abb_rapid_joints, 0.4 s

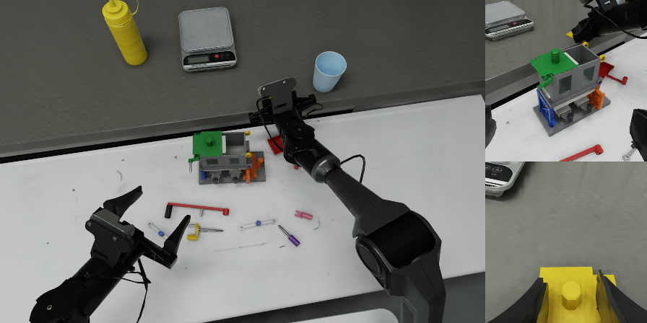R joints 19 128 -97 -77 18 75, 605 -148 121, 87 0 -50, 9 -98 16, 34. L joints -15 67 -37 -97 24 108, 321 129 235, 73 -57 -38, -62 -78 -2, 98. Camera 161 1 794, 38 -5 -92, -14 -99 0
T_ROB_R: MoveAbsJ [19.5,127.6,-96.8,-76.6,17.6,74.9], vmax, fine, tool0;
T_ROB_R: g_MoveTo 33.8;
T_ROB_L: MoveAbsJ [-14.5,67.5,-37.4,-97.4,24.4,107.7], vmax, fine, tool0;
T_ROB_L: g_MoveTo 98.1;

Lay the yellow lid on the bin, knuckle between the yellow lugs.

T_ROB_R: MoveAbsJ [18.7,128.6,-98.0,-75.9,16.3,74.2], vmax, fine, tool0;
T_ROB_R: g_MoveTo 33.3;
T_ROB_L: MoveAbsJ [-14.2,67.5,-37.5,-98.8,25.1,107.4], vmax, fine, tool0;
T_ROB_L: g_MoveTo 99.2;
